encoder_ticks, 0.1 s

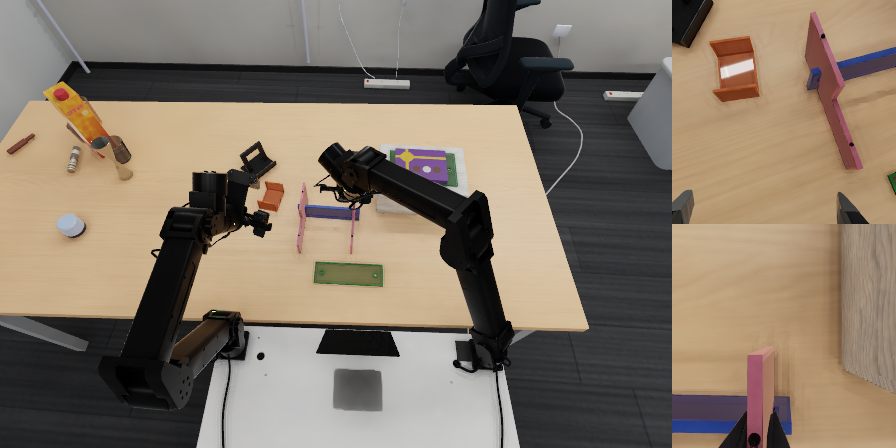R joints 49 124 112 -59 23 46, 379 15 107, 44 -2 -90, -5 -100 0, 6. L joints -2 52 54 -49 11 13, 262 260 191, 62 -21 -76, -33 -94 0, 66. Camera -189 31 905, 51 3 -86, 4 -100 -2
2606,3457,3326,1381,2306,2568,6,2026,2643,2659,1491,2171,2195,66

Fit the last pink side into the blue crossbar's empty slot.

2603,3458,3307,1400,2304,2568,0,2026,2643,2659,1491,2171,2195,67
